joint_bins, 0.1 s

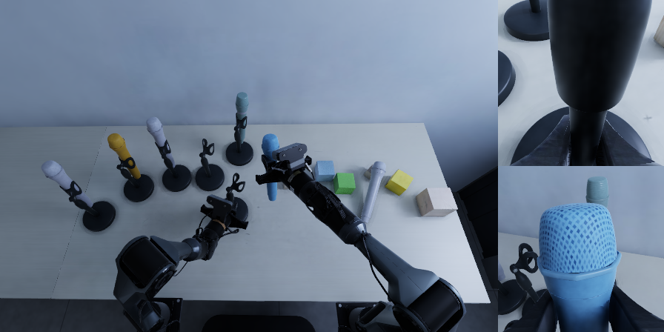R joints 37 90 -67 -22 5 35, 401 -31 304, 78 50 -38, 46 -87 -19, 38. L joints -39 109 -31 -21 -41 5, 345 94 71, 79 -31 -53, -35 -94 1, 16. Camera 4 1 967, 48 4 -87, 2 -100 -3

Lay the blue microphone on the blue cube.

127 128 128 129 132 127 0 130 130 121 134 133 126 0
